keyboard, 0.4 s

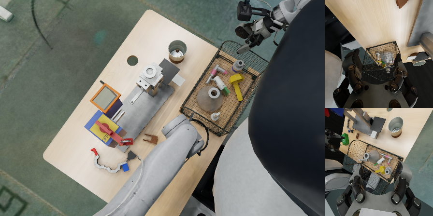R 265 865 410, -67 71 -21, 15 40 90, 90. L 84 945 92, 12 99 9, -62 0 78, 89. Camera 1107, 0 98 20, 100 0 0

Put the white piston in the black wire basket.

esc
